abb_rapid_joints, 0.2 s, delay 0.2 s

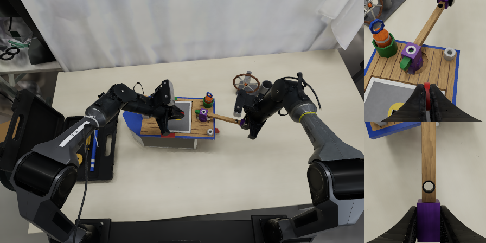R joints -2 100 -72 15 64 -73, 337 -232 160, 6 24 -97, 94 -34 -3, 20. L joints -21 107 -78 -56 52 91, 352 -4 211, 11 -73 -67, -99 -15 0, 5. Camera 0 -11 866, 45 0 -90, -3 -100 -1
T_ROB_R: MoveAbsJ [-2.1,99.8,-72.0,15.2,64.2,-73.0], vmax, fine, tool0;
T_ROB_R: g_MoveTo 20.0;
T_ROB_L: MoveAbsJ [-21.3,107.0,-78.4,-56.1,51.9,90.5], vmax, fine, tool0;
T_ROB_L: g_MoveTo 4.7;

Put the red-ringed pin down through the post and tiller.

T_ROB_R: MoveAbsJ [1.6,101.8,-74.2,14.8,63.7,-69.1], vmax, fine, tool0;
T_ROB_R: g_MoveTo 17.3;
T_ROB_L: g_MoveTo 1.5;
